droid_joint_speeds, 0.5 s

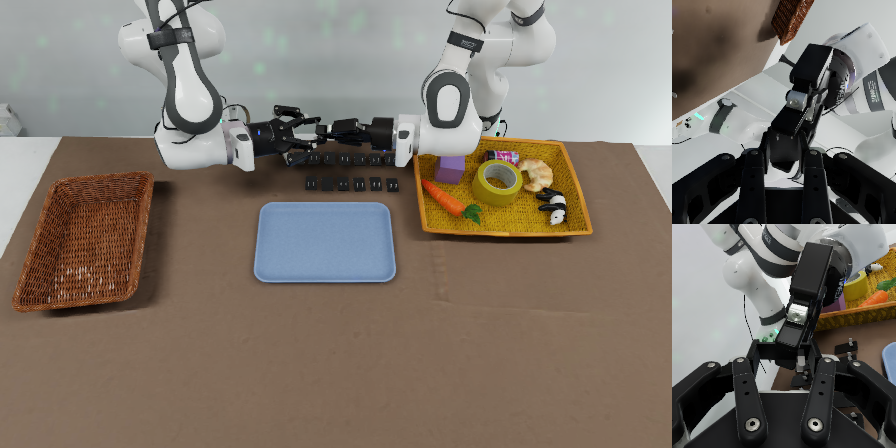R joints 13 -8 5 -153 87 96 -120, 269 -54 171, -34 93 -12, 87 26 -43, 50. L joints -5 -8 -38 -152 -114 106 26, 271 -47 170, -15 -98 -9, 50 -16 85, 29. Camera 1033 -45 868, -58 3 -81, 2 100 2

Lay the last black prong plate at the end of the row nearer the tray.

[0.00, 0.01, 0.00, 0.00, 0.00, 0.00, 0.00, 0.89, 0.01, 0.00, -0.01, 0.00, -0.02, 0.00, 0.02, 0.50]
